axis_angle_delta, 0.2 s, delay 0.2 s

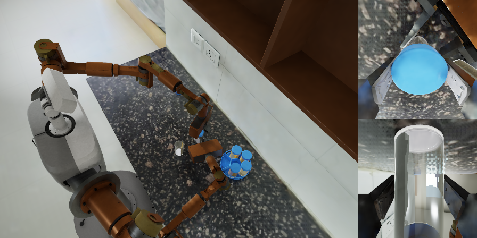R 490 -68 43, 24 89 -39, -97 25 0, 42. L 490 -69 104, 0 1 -100, -88 -47 0, 46. Camera 73 -543 1185, 29 46 -84, 85 -52 0

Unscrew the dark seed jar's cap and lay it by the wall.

right position: 0.1 0.0 0.0; rotation: 0.34 0.00 -0.94 0.3; gripper: 0.0
left position: 0.0 -0.1 1.3; rotation: 0.00 0.00 1.00 6.5; gripper: 0.0
